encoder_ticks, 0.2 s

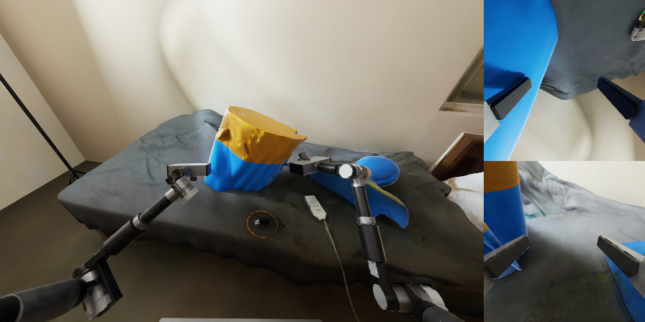R joints 133 -82 -92 -83 29 67 -18, 806 -254 104, 82 33 -47, 37 -93 -1, 81. L joints -119 -88 139 -104 22 84 130, 761 213 108, 86 3 -52, -4 100 -1, 81. Torso joints 114. Base. Camera 139 1 588, 81 0 -58, 1 -100 1
3565,1113,1004,1105,2376,2812,1843,81,692,1050,3627,864,2295,3001,3529,81,114,0,0,2048

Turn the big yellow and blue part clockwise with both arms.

3565,1122,1009,1103,2389,2812,1836,82,695,1063,3621,854,2286,2999,3535,82,114,0,0,2048
